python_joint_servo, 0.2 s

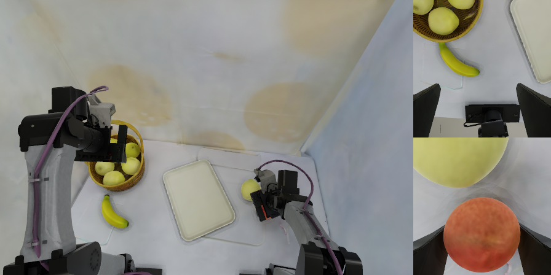R joints -7 75 34 -25 -14 -28, 248 -233 33, 42 20 -89, 41 -91 -1, 70. L joints 11 84 110 -87 6 10, 272 273 319, 49 0 -87, -1 -100 0, 87. Camera -60 -34 850, 62 4 -78, 5 -100 -1
right.servo_j([-0.117, 1.315, 0.600, -0.441, -0.246, -0.480])
right.gripper.move(0.070)
left.servo_j([0.186, 1.469, 1.926, -1.523, 0.097, 0.174])
left.gripper.move(0.087)

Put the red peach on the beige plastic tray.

right.servo_j([-0.031, 1.204, 0.703, -0.574, -0.176, -0.349])
right.gripper.move(0.030)
